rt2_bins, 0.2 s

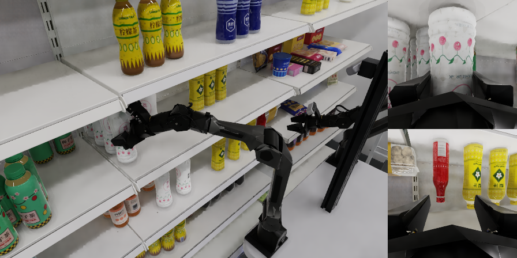R 242 -210 164, 87 31 -38, -34 94 0, 70. L 416 575 393, 74 50 -46, -55 83 1, 56. Camera -262 885 928, 60 -55 -58, -68 -74 0

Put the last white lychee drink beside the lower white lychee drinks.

0 128 128 128 128 128 128 42 128 128 128 128 128 128 138
